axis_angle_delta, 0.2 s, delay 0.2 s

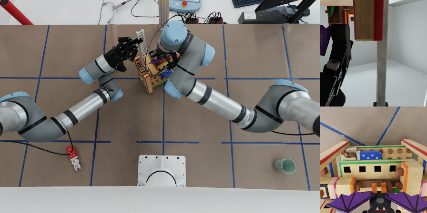R 613 7 285, 29 19 -94, -48 88 2, 44. L 635 102 359, 48 -84 25, 87 49 -1, 11. Camera 143 -10 1103, 24 2 -97, 1 -100 -2

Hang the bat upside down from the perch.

right position: -1.5 -0.9 3.2; rotation: 0.07 0.64 -0.77 0.2; gripper: 4.5
left position: 0.0 0.0 0.0; rotation: -0.54 -0.82 -0.17 0.1; gripper: 0.0
